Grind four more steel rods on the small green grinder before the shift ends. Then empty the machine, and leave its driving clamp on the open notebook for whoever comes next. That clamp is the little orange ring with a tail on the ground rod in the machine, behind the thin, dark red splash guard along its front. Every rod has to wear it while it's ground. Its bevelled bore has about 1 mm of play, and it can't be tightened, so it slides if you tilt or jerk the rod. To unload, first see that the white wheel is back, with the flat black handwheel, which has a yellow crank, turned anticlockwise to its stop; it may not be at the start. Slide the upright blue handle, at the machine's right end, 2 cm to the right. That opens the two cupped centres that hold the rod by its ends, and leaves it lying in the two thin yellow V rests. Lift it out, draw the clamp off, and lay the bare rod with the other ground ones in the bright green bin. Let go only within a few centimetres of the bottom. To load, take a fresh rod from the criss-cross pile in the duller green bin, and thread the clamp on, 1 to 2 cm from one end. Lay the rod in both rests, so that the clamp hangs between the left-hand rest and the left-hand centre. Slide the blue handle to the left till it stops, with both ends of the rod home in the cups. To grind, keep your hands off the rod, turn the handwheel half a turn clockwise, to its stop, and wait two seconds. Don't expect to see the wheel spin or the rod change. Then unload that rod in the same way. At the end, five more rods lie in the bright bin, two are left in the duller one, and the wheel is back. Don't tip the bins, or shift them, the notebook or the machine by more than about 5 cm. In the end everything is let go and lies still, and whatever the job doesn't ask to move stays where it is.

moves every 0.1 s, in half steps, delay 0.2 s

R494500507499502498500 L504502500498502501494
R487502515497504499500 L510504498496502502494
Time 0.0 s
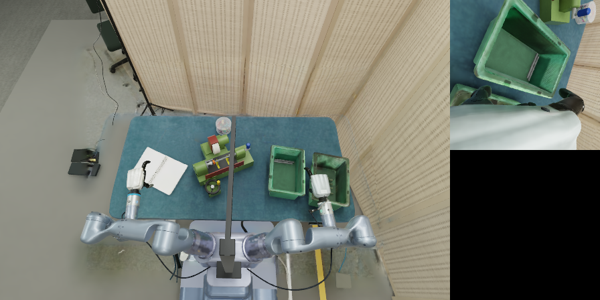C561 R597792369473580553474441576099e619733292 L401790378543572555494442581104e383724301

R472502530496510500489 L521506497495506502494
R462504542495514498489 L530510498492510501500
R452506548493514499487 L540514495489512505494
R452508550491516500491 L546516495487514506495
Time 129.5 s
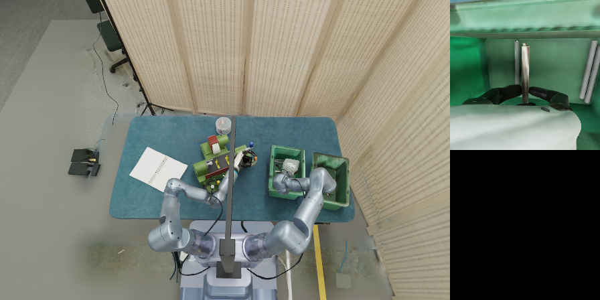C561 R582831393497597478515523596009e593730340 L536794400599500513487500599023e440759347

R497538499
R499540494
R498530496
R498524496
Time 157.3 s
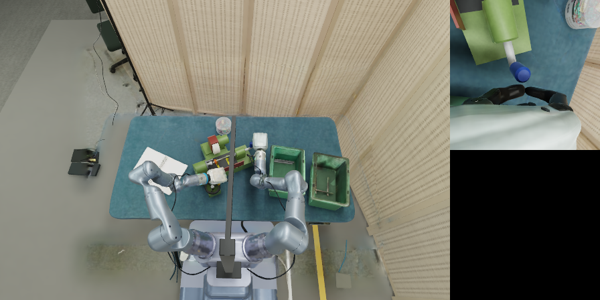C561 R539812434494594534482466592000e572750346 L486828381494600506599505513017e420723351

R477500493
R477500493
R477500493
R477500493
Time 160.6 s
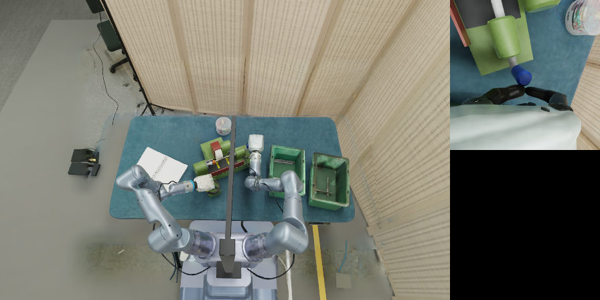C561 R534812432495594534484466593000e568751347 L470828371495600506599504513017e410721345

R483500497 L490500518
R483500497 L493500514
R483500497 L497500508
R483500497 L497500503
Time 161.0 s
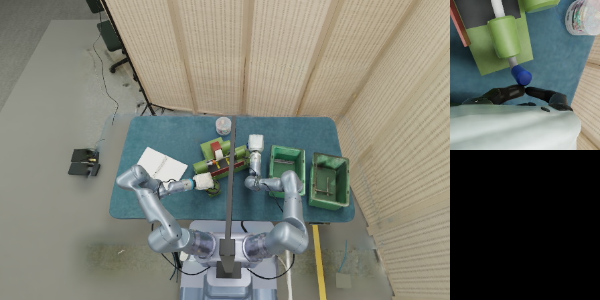C561 R534812432495594534484466593000e568751347 L468828374495600506599504513017e411720345

R483500497 L497500503
R483500497 L497500503
R483500497 L497500503
R483500497 L499500503
R483500497 L499500503
R483500497
R483500497
R483500497
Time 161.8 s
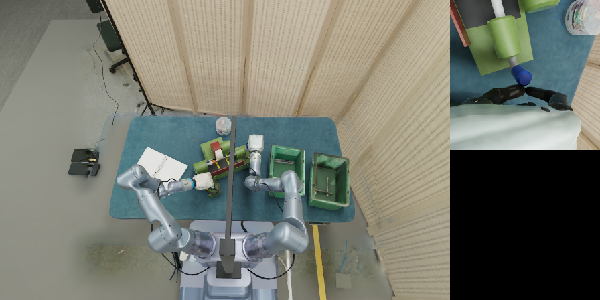C561 R534812432495594534484466593000e568751347 L468828374495600506599504513017e411720345

R483500497
R483500497
R483500497
R483500497
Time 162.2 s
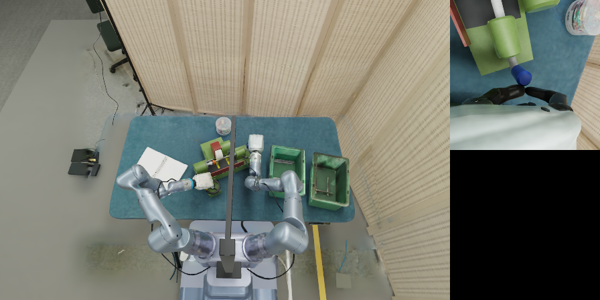C561 R534812432495594534484466593000e568751347 L468828374495600506599505513017e411720345

R483500497
R483500497
R483500497
R483500497
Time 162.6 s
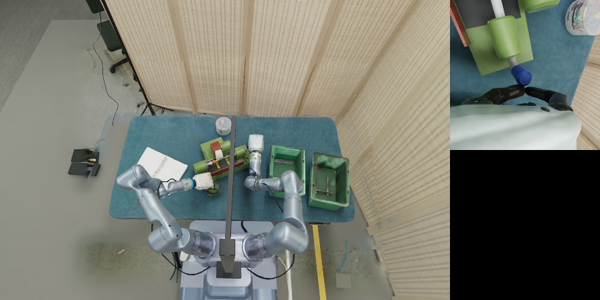C561 R534812432495594534484466593000e568751347 L468828374495600506599505513017e411720345

R483500497
R483500497
R483500497
R483500497
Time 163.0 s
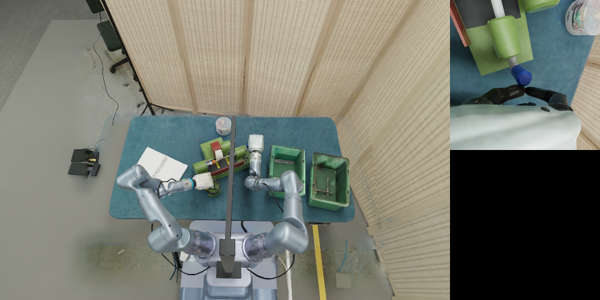C561 R534812432495594534484466593000e568751347 L468828374495600506599505513017e411720345

R483500497
R483500497
R483500497
R483500497
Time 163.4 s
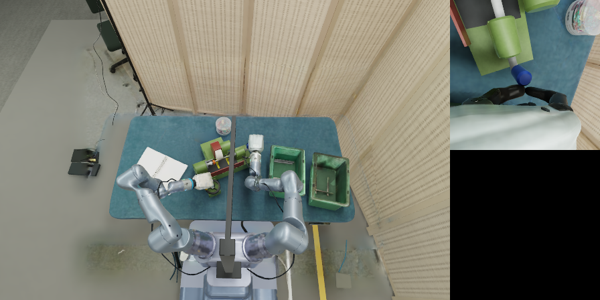C561 R534812432495594534484466593000e568751347 L468828374495600506599505513017e411720345

R483500497
R483500497
R488500499 L506500493
R494498501 L510500482
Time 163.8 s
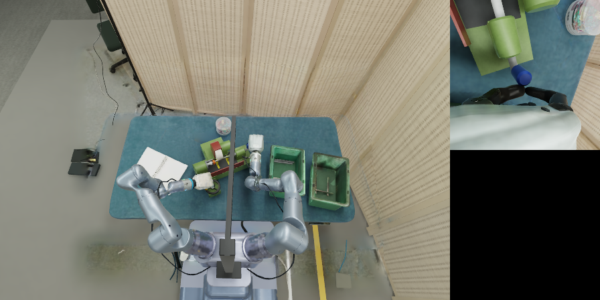C561 R534812432495594534484466593000e568751347 L468828374495600506599505513017e411720345

R499490503 L524500471
R504482505 L537500466
R499472503 L551500472
R493468499 L559500484
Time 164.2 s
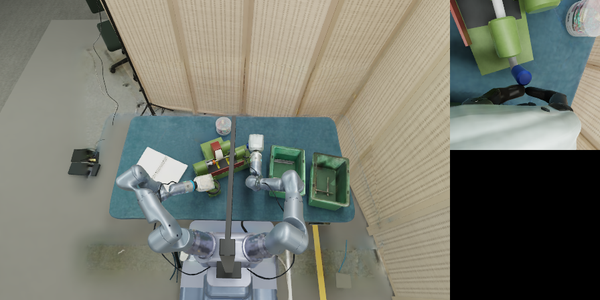C561 R534811432494594533483466592000e569750347 L470828371493599508599506513017e411721345

R479478492 L555500506
R468490488 L548500520
R461502482 L537500534
R467502484 L525500537
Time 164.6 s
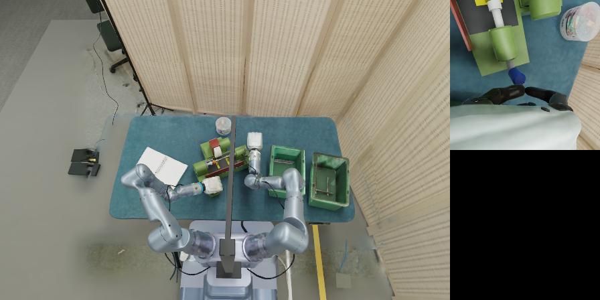C561 R531806431494594534482466592000e569747348 L481828369494600507599505512017e414723348

R480502489 L515500528
R491508495 L507500525
R497514497 L503500525
R497512499 L499500522
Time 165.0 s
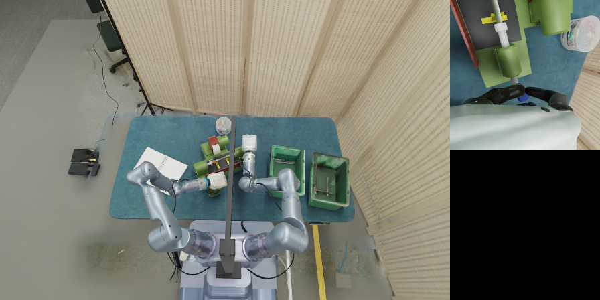C561 R524807428494594534482466592000e565749348 L486828375495600506599505513017e419723350

R497510499 L499500518
R500506500 L500500511
R503508501 L497500508
R503510501 L497500508
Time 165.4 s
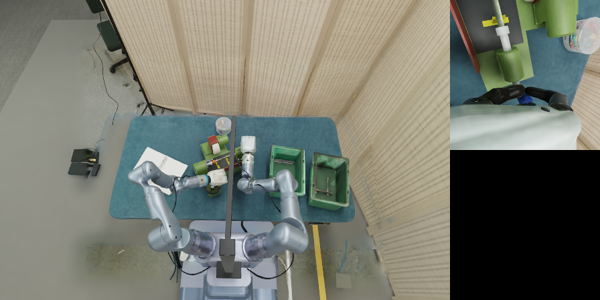C561 R523809428494594533482466592000e563751348 L486828379495600506599505513017e420723350

R502514499 L496500511
R503514501 L496500511
R505508502 L497500503
R504504500
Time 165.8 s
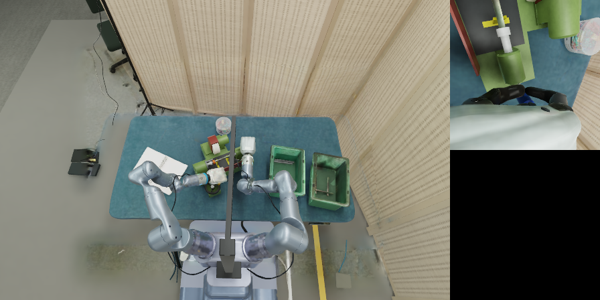C561 R523811428493594534482466592000e562752347 L486828381495600506599505513017e420723350

R504502500
R507500501
R507500501
R505500502
hold
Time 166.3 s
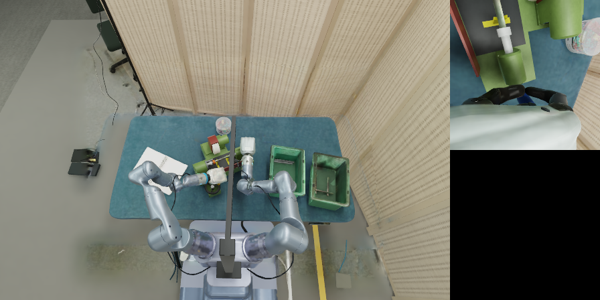C561 R523812428494594533482466592000e562753347 L486828381495600506599505513017e420723350

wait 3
R511500504 L500500500500498500533
R519500507 L501500497500498500533
R524500509 L501500497498500501520
R519500507 L504500494497500499506
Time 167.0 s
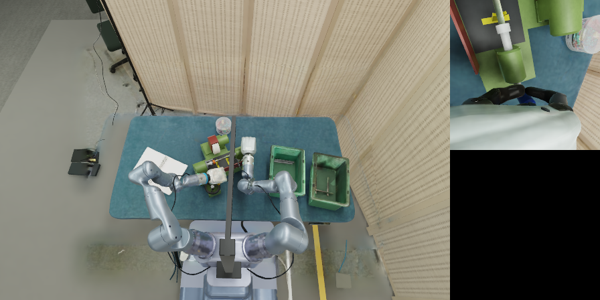C561 R524812428494594533482466592000e562753347 L485828381494600507599505513020e420723350

R520500506 L504500498
R516500506 L503500497
R516500506 L505494496
R519500507 L505488496
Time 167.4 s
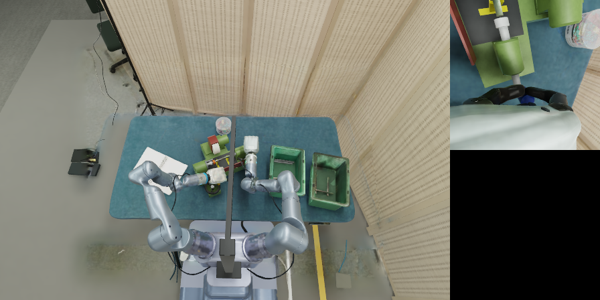C561 R527812430493594533482466592000e565752347 L485829382494600507599506513038e420723350

R521500508 L502484499
R520500506 L502486499
R513500505 L502492499
R512500503 L502496499
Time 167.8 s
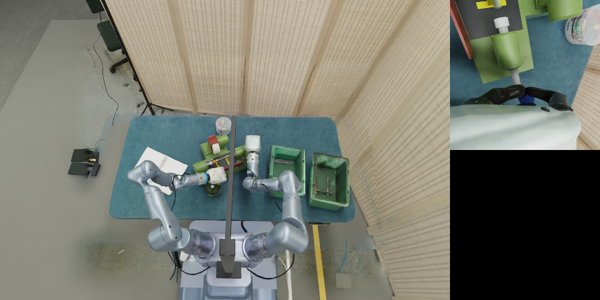C561 R530812431493594533482466592000e567751347 L485827381494600506599505513038e420721350

R512500501
R512500501
R512500501
R512500501
R512500501
R512500501
R512500501
R501498497 L502484499
R493498494 L500468500
R471496485500502500506 L494456501498492496505
